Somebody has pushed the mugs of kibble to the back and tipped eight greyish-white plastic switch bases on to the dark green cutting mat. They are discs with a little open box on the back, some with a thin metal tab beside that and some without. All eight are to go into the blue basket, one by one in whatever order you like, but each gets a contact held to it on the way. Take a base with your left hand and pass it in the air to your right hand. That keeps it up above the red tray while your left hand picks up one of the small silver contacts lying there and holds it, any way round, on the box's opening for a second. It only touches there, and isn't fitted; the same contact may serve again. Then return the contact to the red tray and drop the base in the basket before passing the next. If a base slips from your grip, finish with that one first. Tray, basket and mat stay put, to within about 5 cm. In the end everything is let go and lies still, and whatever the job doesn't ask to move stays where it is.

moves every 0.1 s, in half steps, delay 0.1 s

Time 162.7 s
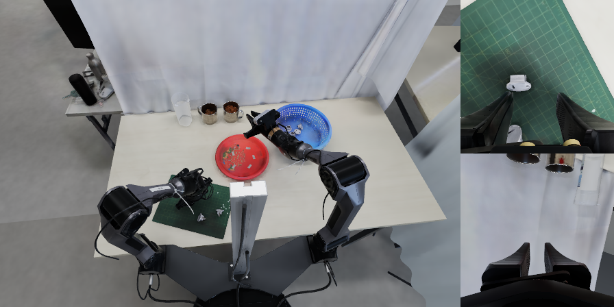C558 R515683411442518580420509440018 L461729341484597517571499571049

R475490490503490512500 L481510482497494506500
R473490490503490514500 L478510478497492506500
R473488488503490514500 L478512478497492506500
R477488488503490510500 L481510482497494506500
R481492490501492506500 L485508487499498506500
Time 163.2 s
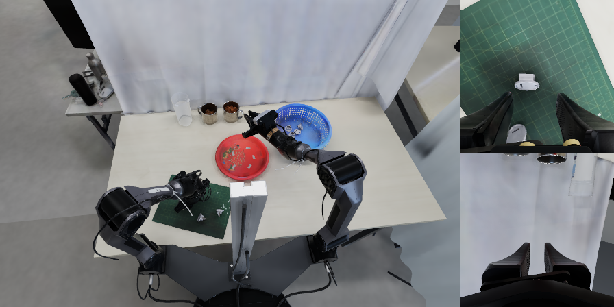C558 R513682410439512578422504438018 L459730338483597516566499575049

R485494491502494504500 L487506489499502506500
R487496493 L489506491497504506500
R487494493 L491506491497504506500
R487496493 L491506491497504506500
R491496493 L493506493497504506500
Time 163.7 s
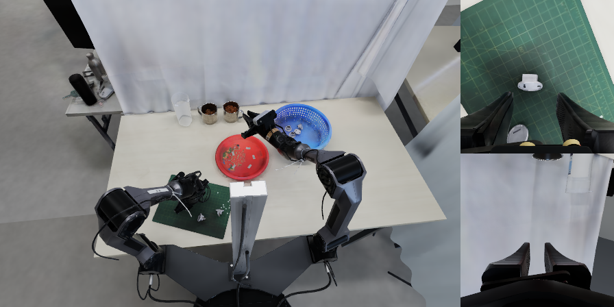C558 R512681410437511577423503437018 L458730338482597516565499576049

R494498496 L494504496
R496498498 L496504498
L496504498
L496504498
hold
